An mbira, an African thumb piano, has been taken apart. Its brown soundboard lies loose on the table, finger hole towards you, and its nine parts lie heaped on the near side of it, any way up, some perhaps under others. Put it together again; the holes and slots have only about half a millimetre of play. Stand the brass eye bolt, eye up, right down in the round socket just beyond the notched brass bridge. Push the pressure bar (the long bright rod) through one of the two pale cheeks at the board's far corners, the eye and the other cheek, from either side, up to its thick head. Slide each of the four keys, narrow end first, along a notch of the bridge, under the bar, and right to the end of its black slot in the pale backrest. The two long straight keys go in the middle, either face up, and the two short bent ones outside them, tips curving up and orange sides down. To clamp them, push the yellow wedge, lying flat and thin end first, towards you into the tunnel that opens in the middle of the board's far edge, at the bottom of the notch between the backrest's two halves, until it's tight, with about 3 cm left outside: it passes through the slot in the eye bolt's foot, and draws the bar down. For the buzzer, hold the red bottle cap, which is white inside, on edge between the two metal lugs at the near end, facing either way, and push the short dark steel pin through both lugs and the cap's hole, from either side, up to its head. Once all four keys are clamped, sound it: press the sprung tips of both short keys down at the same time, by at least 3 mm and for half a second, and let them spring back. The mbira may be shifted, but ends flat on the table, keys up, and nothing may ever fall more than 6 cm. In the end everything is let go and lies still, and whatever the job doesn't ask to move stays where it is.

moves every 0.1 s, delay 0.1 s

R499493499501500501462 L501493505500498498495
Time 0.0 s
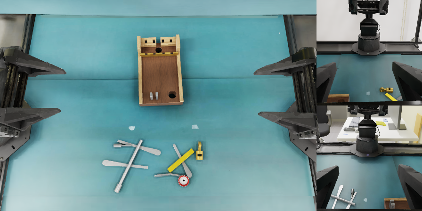C574 R542597288400497502502499600065 L458597288600497499499498400066

R497486497502499501462 L502486510501496497495
R495492496506499497475 L505497520505494498500
R495499496510498493494 L508509527508492500500
R495505496510498491500 L509518528510491502500
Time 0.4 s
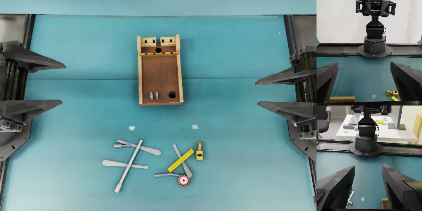C574 R541596287400500501501493600027 L459596293600495504504500400061

R494508496510498491500 L508527526509493504500
R494510496510498490500 L508530525507494506500
R494511495510497490500 L508531527506493507500
R494511495509496490500 L507531527504494507500
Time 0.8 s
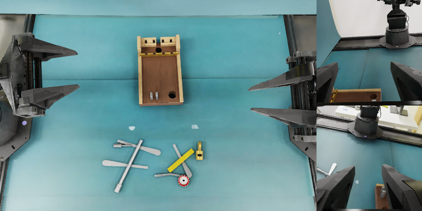C574 R540602286401513499497480598027 L461605303599499514514510401061

R494511495509496489500 L507532527503495507500
R494512496509495489500 L507531528503496507500
R494512496508495489500 L507532526501497507500
R493511496507494490500 L507531526500498507500
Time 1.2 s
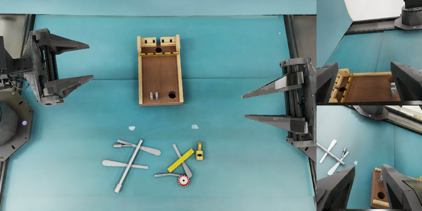C574 R539608284404528498488467594027 L464616312598508520518516403061

R493510496505494490500 L507529526500498507500
R493511497503494490500 L508526527499498505500
R494510499503495490500 L509525527498499504500
R494511499503496490500 L509524527498500503500
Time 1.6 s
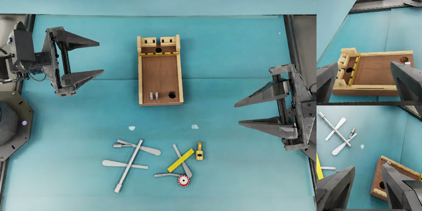C574 R538615282410542493474459587027 L466629321596518522519516403061

R493511497504495489500 L509524528497500502500
R493511498505493489500 L509524528496501501500
R493511498505492490500 L508524527496501501500
R494511499503493490500 L508524528496502500500
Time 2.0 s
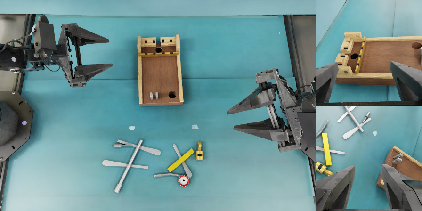C574 R537622281418556489460458581027 L469640331595524521518512402061

R493511498502493490500 L509524528496502498500
R493511498502492490500 L509523528496502497500
R493511497502492491500 L509523528496504496500
R493511497501491491500 L510523528496505494500
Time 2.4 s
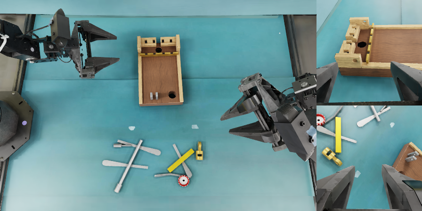C574 R535628279429568483445460573027 L471650340595525516515506401061

R493510498501491491500 L510522528496505494500
R492514498500489489500 L512517523498507492500
R492517496499486488500 L515512517499510490500
R491519495496484488500 L515503510500507492500
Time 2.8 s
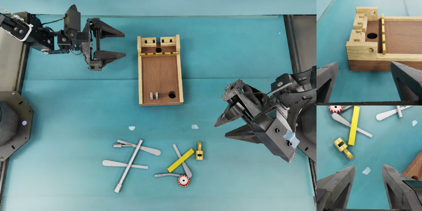C574 R534636278443578475429468562027 L475660349598520508508499400061

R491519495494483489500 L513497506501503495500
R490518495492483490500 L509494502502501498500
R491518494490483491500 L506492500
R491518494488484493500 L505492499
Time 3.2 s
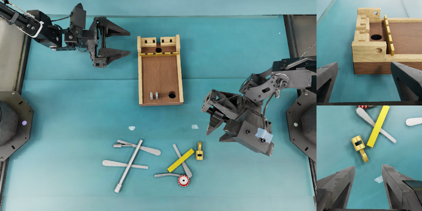C574 R532647275467584457410486542027 L478663351599516504504498400061

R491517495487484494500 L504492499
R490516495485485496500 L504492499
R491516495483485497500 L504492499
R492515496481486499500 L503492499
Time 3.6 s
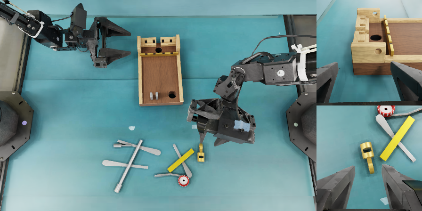C574 R531656273485577438402498522027 L478662351599516504504498400061

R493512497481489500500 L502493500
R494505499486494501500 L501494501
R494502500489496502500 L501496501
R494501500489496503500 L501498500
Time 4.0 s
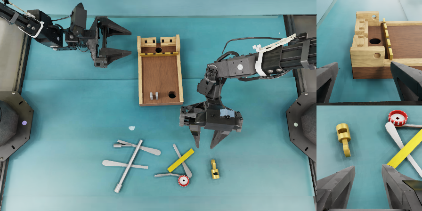C574 R530662271494566425401503511027 L479661351599515504504499400061

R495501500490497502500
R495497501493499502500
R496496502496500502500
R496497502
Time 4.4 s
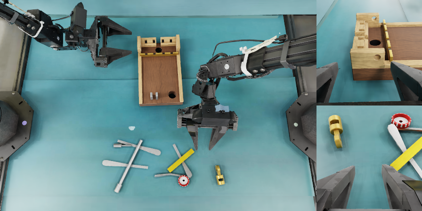C574 R530665271497559419400503506027 L479661351599515504504500400061

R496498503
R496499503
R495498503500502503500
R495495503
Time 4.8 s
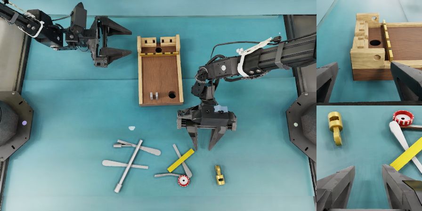C574 R530668271498558419400503505027 L479661351599515504504500400061

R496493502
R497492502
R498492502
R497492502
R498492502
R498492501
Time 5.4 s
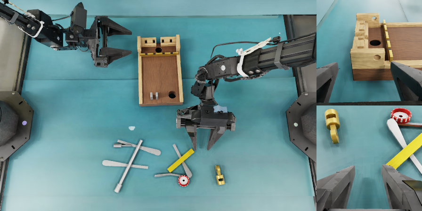C574 R529668271496559419400503506027 L479661351599515504504500400061

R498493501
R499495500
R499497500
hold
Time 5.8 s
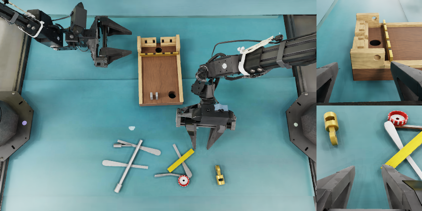C574 R529667271495558419400501507027 L479661351599515504504500400061

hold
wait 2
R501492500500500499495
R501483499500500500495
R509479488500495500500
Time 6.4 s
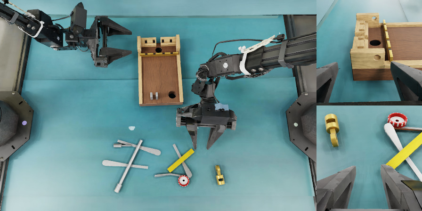C574 R529664271495558419400501507023 L479661351599515504504500400061

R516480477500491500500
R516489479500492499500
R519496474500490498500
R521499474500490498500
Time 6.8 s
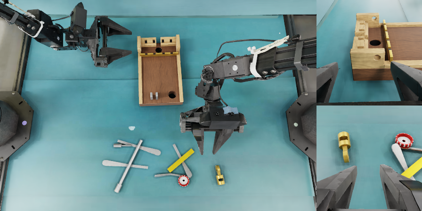C574 R532658266500558419400500500022 L479661351599515504504500400061

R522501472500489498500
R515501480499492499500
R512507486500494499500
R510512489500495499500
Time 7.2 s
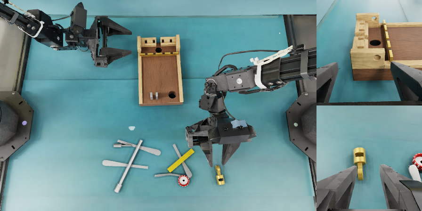C574 R537658259508558419400501490022 L479661351599515504504500400061

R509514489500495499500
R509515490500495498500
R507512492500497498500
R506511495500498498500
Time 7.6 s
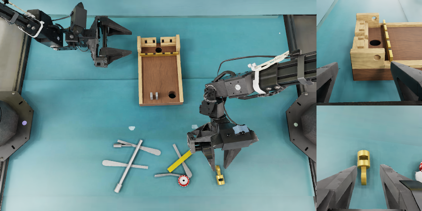C574 R539660257511558420401500486022 L479661351599515504504500400061

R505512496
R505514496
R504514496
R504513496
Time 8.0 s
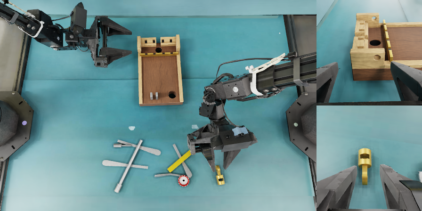C574 R539663257512558420401499485022 L479661351599515504504500400061

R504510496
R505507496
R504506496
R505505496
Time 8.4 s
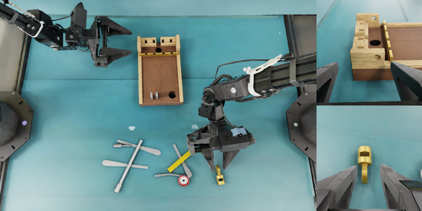C574 R539664257512558420401500485022 L479661351599515504504500400061

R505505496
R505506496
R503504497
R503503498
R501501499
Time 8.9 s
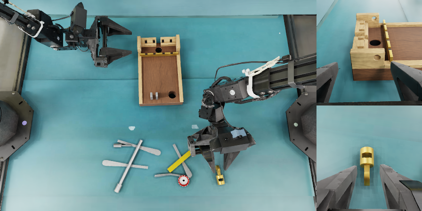C574 R540665256513558420401501484022 L479661351599515504504500400061

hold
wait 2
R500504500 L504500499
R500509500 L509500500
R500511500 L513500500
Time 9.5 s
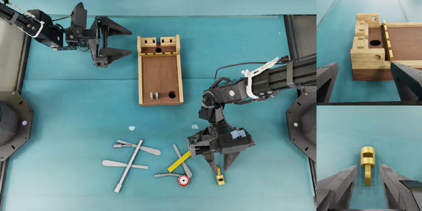C574 R540666256514558420401501484022 L479661351599515504504500400061

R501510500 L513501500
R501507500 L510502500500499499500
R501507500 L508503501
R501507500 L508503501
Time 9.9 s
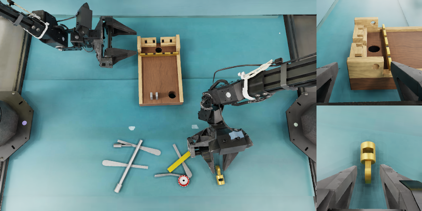C574 R540670256514558420401501484022 L483660350599514504504500400061

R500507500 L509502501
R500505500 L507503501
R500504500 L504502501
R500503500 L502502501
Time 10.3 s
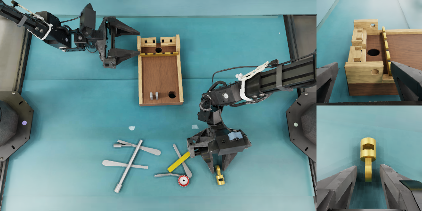C574 R540672256514558420401501484022 L485660350599514504504500400061

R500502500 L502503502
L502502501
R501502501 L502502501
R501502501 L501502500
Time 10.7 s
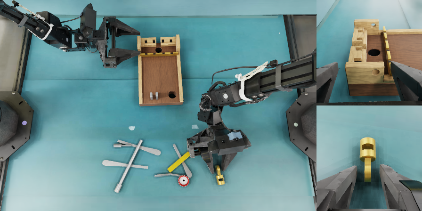C574 R540672256513558420401501484022 L486661350599514504504500400061

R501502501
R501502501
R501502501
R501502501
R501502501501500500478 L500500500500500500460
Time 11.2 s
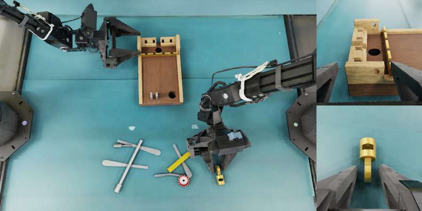C574 R540672256513558420401501484022 L486661350599514504504500400061

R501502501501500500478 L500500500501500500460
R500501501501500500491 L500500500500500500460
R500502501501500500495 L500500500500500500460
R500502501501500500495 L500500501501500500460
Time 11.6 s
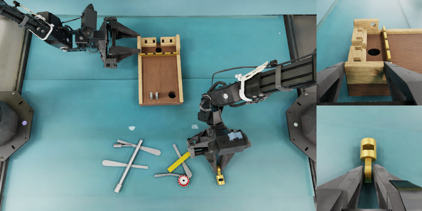C574 R540672256514558419401501484007 L486661350599514504504500400045

R500502501501500500495 L500500501501500500460
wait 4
R498490504
R497479508
R491475520507500501495
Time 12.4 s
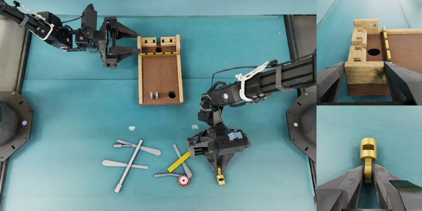C574 R541671256515558420401502484007 L486661350599514504504500400045

R483473531513501503495
R482479530513502504495
R481483533514502504495
R480486536516502504495
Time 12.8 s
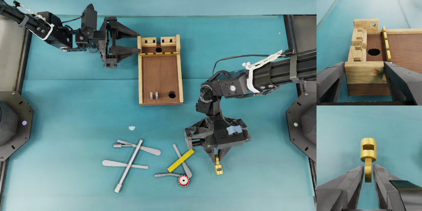C574 R538666264515568428401505484007 L486661350599514504504500400045

R479486536515502504495
R479486537516502504495
R478486540517502504495
R479485537516502504495
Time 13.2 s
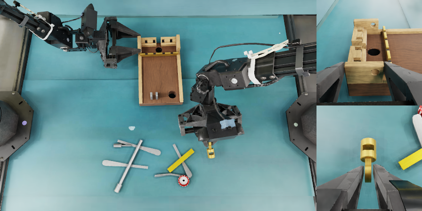C574 R533664275514580442401506486007 L486661350599514504504500400045

R479485539516502505495
R478484541517502505495
R479484538516502505495
R478484539516502505495
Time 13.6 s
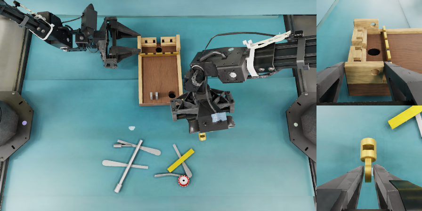C574 R528662287512590458401507488007 L486661350599514504504500400045

R478483541518502504495
R479484539516503504495
R479485540516502504495
R479486543517502504495
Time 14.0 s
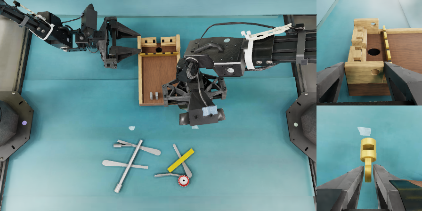C574 R522659298509597476401507489007 L486661350599514504504500400045

R480486540516503503495
R480486541517503503495
R480485543518503503495
R481485539516502504495
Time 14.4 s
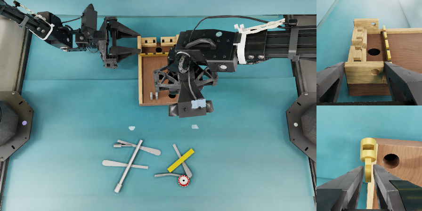C574 R516657311508600494401507492007 L486661350599514504504500400045

R480484540517502504495
R479483543518502504495
R480484539517502504495
R481484540517503504495
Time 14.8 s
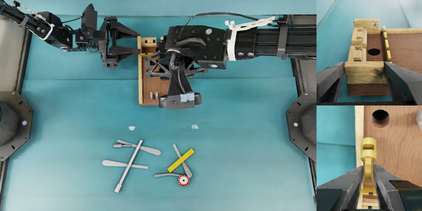C574 R511655322507599514400507494007 L486661350599514504504500400045

R479482543519503505495
R481483539517502505495
R482484538517502505495
R483486537518502504495
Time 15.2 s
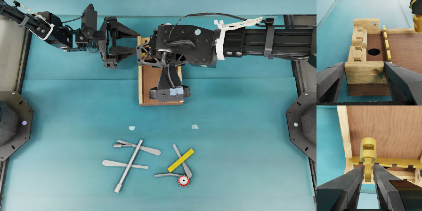C574 R506653334505595532400507497007 L486661350599514504504500400045

R485487533517502504495
R487492526516501504495
R489495520514501505495
R490497514513500504495
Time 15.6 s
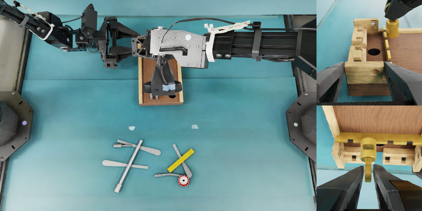C574 R502654343505588548400506500007 L486661350599514504504500400045

R493496507508500503495
R496498504504499502495
R497499502502499502495
R498501502
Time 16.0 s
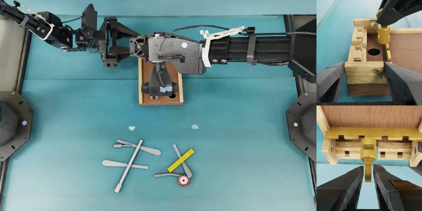C574 R501655345503583555400504500007 L486661350599514504504500400045

R499504502
R499507501
R500507501
R500507500
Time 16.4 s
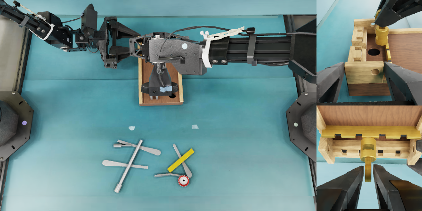C574 R500655346501583556400502499007 L486661350599514504504500400045

R500507500
R501506500
R501506500
R500506500
R501506500
R500506500
R501506500
R500506500
R501506500
R500501500499501501495
R499496501498501503495
R500497503498501502495
R500496506
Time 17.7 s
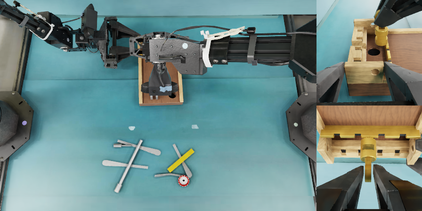C574 R500655346501583556400501499007 L486661350599514504504500400045

R499497507
R499497509
R499500508
R499503508
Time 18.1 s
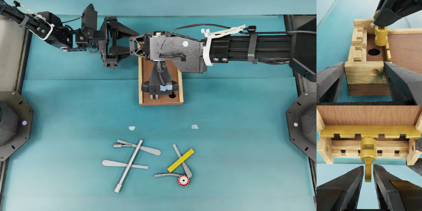C574 R500655346501584555400502499007 L486661350599514504504500400045

R499504508
R500507507
R500506507
R499497505
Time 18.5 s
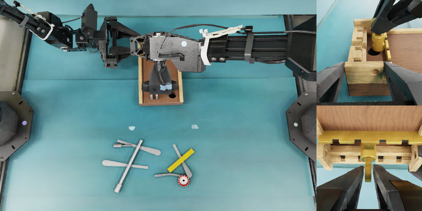C574 R500659347501584554400502499007 L486661350599514504504500400045

R499493505502501502495
R499493505502501502495
R499493505
R499493504
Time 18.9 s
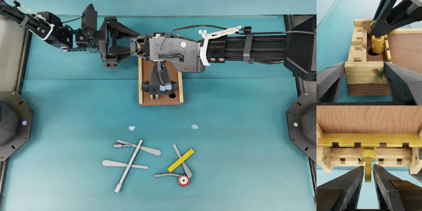C574 R500658348501584554400502500007 L486661350599514504504500400045

R499493503
R498494502
R499495502
R498494502
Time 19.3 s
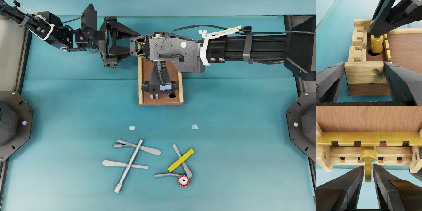C574 R500658348501584555400502500007 L486661350599514504504500400045

R498495501
R498495501
R499496501
R498495501
R499498501
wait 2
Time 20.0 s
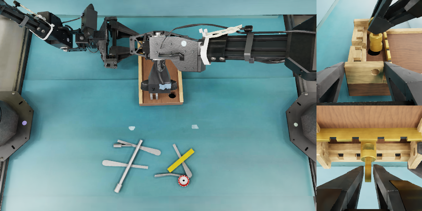C574 R500657348500583555400501500007 L486661350599514504504501400045

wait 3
R500502501500498501495
R500504502501497500495
R502504502
R503506499
R504505499
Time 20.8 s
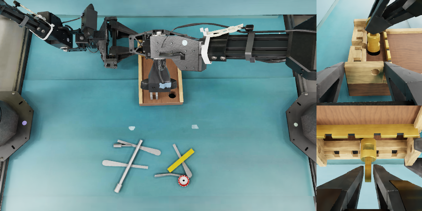C574 R499657349498583556400499498007 L486661350599514504504501400045

R504506499
R504506499
R504506499
R503504499
R502503499
